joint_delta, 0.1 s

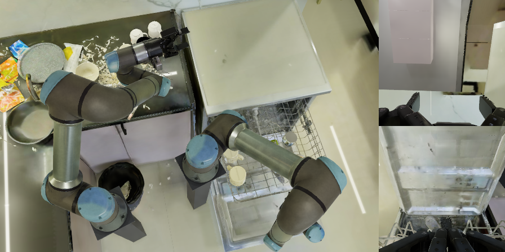R joints -71 -28 111 -144 -71 -150, -287 -542 -278, 55 -16 -82, 27 96 0, 1. L joints 40 -55 103 -229 -135 -90, 396 -360 330, -10 -99 -1, 0 1 -100, 87. Camera -331 16 1489, 32 -17 -93, -47 -89 0

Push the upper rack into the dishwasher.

R508499512486503507499 L500500500500500500501
